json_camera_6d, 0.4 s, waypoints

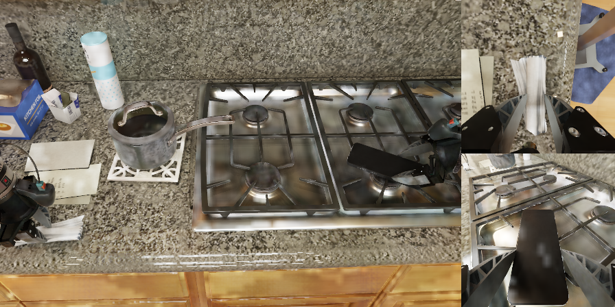R 390 33 808, -62 26 74, 47 -64 61, 78. L -383 162 728, 14 67 73, 9 72 -69, 29. Camera 657, 0 -69 -72
{"right": {"position": [0.390, 0.033, 0.808], "rotation": [-0.630, -0.725, -0.278, 0.466, -0.639, 0.612], "gripper": 0.078}, "left": {"position": [-0.383, 0.162, 0.728], "rotation": [0.986, -0.162, -0.045, 0.087, 0.723, -0.685], "gripper": 0.029}}

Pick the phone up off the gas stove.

{"right": {"position": [0.370, 0.002, 0.754], "rotation": [-0.668, -0.646, -0.370, 0.386, -0.726, 0.569], "gripper": 0.037}, "left": {"position": [-0.380, 0.144, 0.700], "rotation": [0.968, -0.243, -0.063, 0.137, 0.723, -0.677], "gripper": 0.040}}
